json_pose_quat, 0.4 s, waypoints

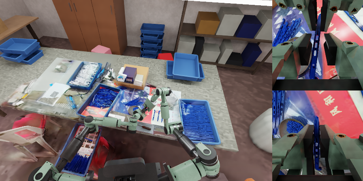R 577 -171 84, 18 25 -95, -78 -55 -29, 8. L 548 -141 92, 61 -28 -74, -69 -65 -32, 19. Camera -127 -47 1181, 65 -4 -76, -9 -100 -3
{"right": {"position": [0.577, -0.171, 0.084], "rotation": [0.155, -0.880, 0.448, -0.024], "gripper": 0.008}, "left": {"position": [0.548, -0.141, 0.092], "rotation": [0.012, -0.833, 0.417, -0.363], "gripper": 0.019}}

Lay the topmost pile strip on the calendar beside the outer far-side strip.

{"right": {"position": [0.574, -0.183, 0.081], "gripper": 0.000}, "left": {"position": [0.533, -0.095, 0.109], "rotation": [-0.011, -0.862, 0.382, -0.333], "gripper": 0.020}}
